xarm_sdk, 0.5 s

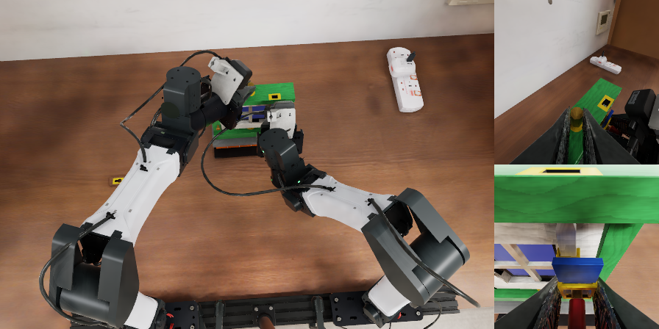R 429 -54 147, 92 0 -39, 1 -100 1, 31. L 450 10 261, 61 -72 -34, -77 -64 -2, 12. Camera 27 34 909, 36 -2 -93, -6 -100 -1
right.set_servo_cartesian([429.4, -54.5, 147.5, 179.1, -66.9, 1.2])
right.set_gripper_position(288)
left.set_servo_cartesian([449.5, 10.1, 261.3, -176.0, -70.0, -53.9])
left.set_gripper_position(117)

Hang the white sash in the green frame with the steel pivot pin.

right.set_servo_cartesian([427.6, -51.4, 145.2, 175.0, -68.0, 5.6])
right.set_gripper_position(0)
left.set_servo_cartesian([450.0, 9.7, 255.1, -176.7, -69.0, -52.7])
left.set_gripper_position(0)
